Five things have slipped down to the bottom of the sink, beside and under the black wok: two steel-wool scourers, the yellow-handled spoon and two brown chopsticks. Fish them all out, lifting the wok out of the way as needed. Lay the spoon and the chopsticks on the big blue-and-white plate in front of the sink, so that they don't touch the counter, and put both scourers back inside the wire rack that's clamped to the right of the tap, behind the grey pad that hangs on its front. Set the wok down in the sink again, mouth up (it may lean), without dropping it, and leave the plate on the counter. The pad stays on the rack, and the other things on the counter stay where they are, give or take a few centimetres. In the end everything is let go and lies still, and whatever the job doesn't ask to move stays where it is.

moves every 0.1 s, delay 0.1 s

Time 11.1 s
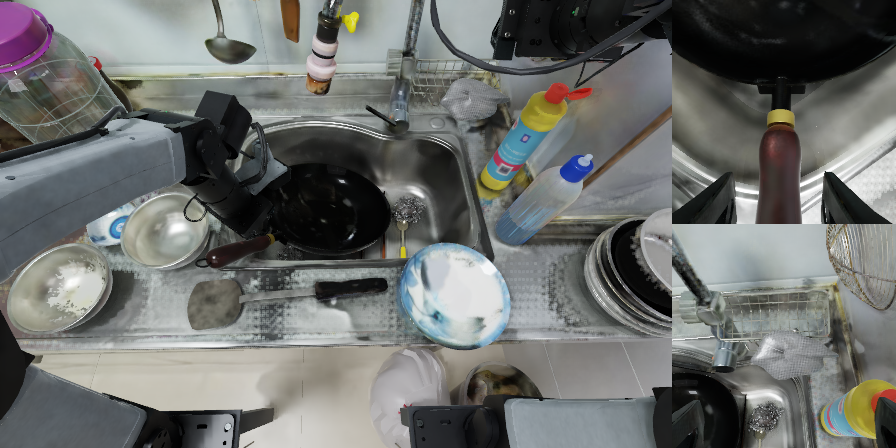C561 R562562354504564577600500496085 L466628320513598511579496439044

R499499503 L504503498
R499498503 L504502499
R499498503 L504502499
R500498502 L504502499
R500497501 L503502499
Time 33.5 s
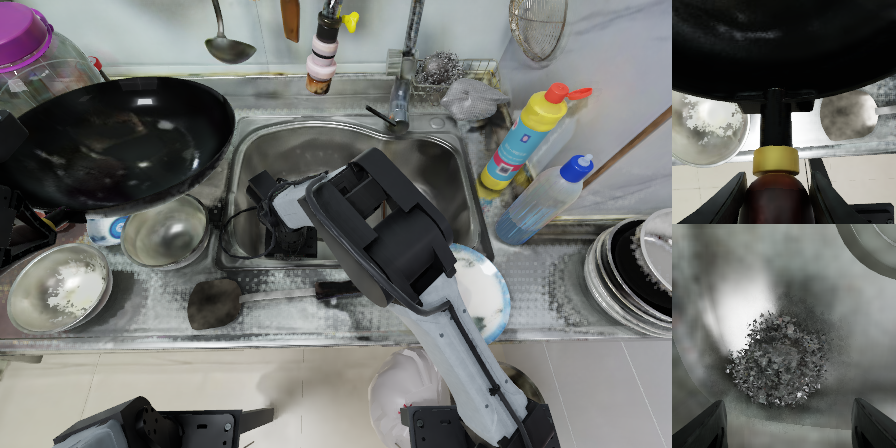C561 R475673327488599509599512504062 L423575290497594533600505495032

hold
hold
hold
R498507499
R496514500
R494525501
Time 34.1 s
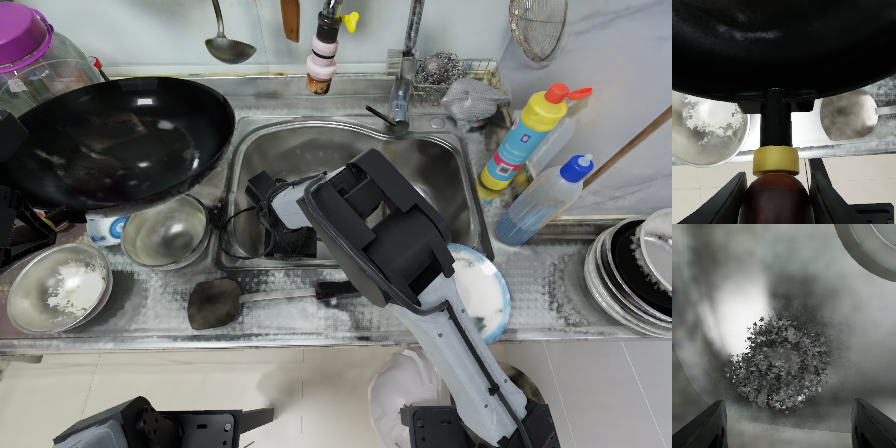C561 R475674327488599510599511504062 L423575290497594533600505495032

R493531503
R494528503
R495521502
R495510503
R496502504
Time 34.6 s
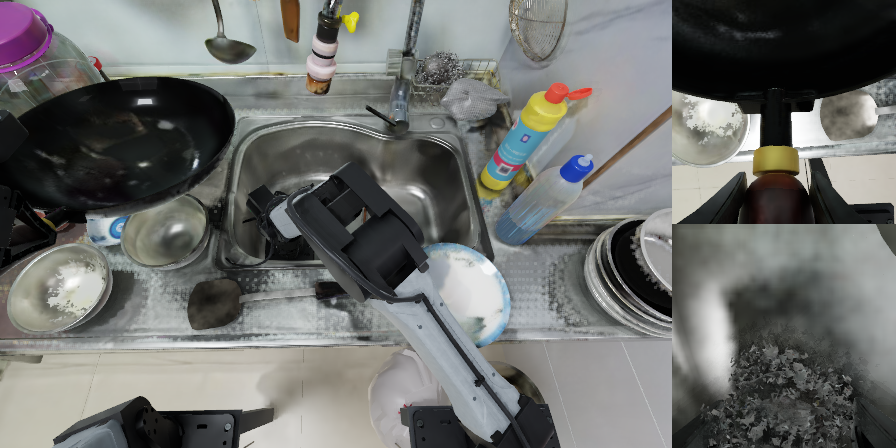C561 R473685327490599508599510504062 L423575290497594533600505495032

R497499503
R498499502
R498499502501500501460
R499499502501500501460
R499499501501500501460
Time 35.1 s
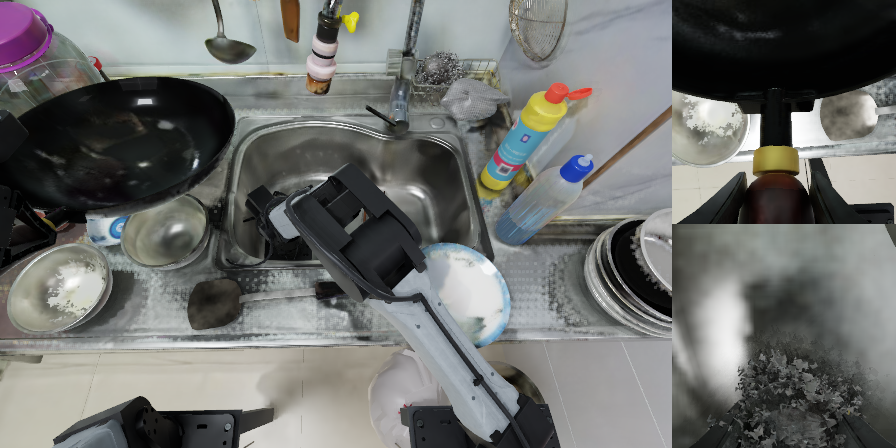C561 R472686328489599509599511504035 L423575290497594533600505495032

R500499500500500500472
R501500499500500500473
R501500499500500500473
R503488497
R504477496
R505463495
R503449498
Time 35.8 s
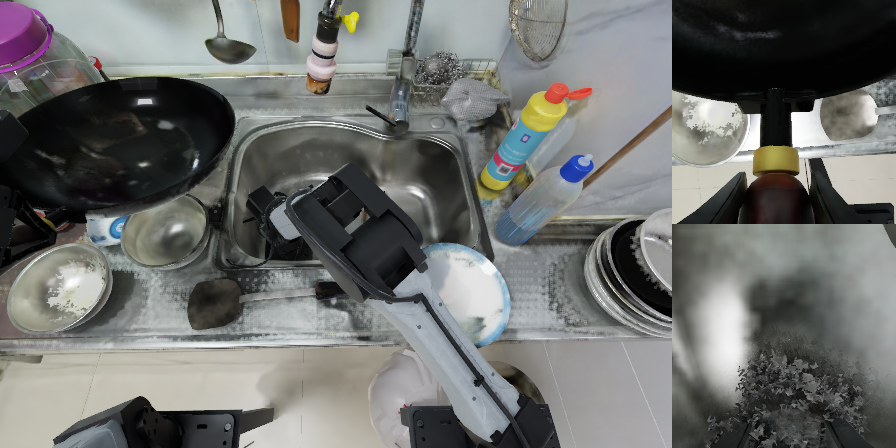C561 R473685327489599509599511504028 L423575290497594533600505495032

R498455503502500502490
R496468505503500502490
R499483501
R501489499
R501489499
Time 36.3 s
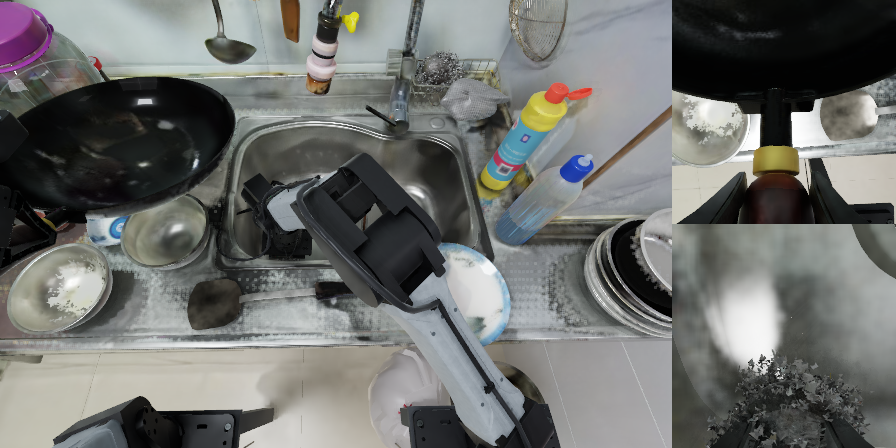C561 R473675327488599510599511504028 L423575290497594533600505495032

R501489499
R500489500
R499490502
R499494501
hold
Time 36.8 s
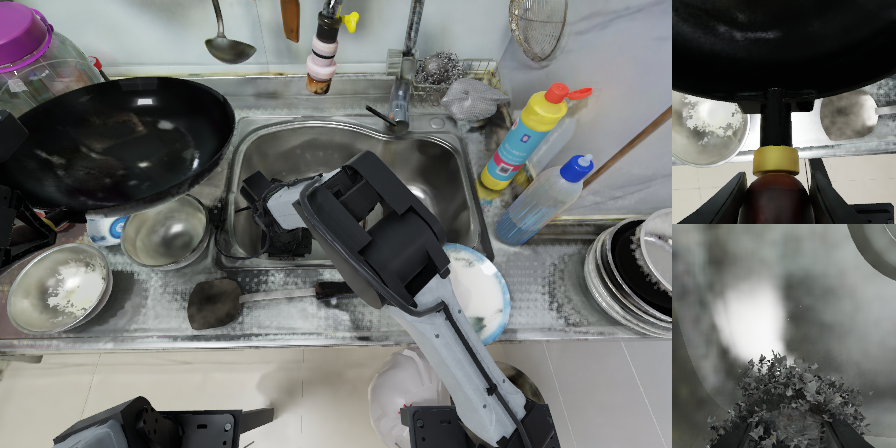C561 R473673327488599511599512504028 L423575290497594533600505495032

R502502498
R501502499
hold
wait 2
R505490503500500501490
R510479505501501502490
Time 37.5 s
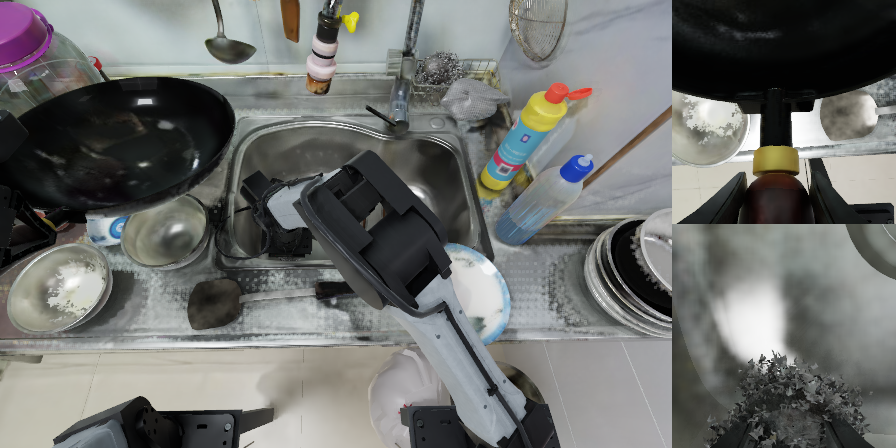C561 R473673327488599511599511504028 L423575290497594533600505495032

R522457510503502504490
R530440516505502506490
R543431521509504507490
R549431521512505507490
R553436517513505506490
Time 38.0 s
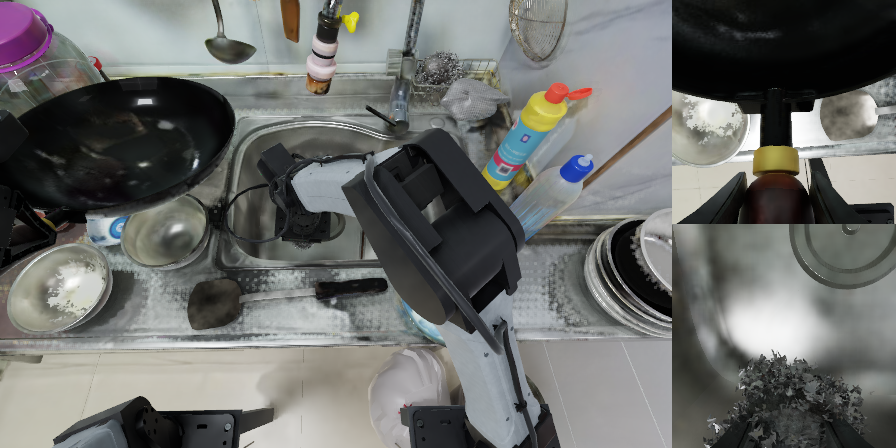C561 R484652329485597517599515500028 L423575290497594533600505495032

R555440518515505505490
R558443521514505503490
R559444524513505502490
R558444528511504499490
R557445528509502496490
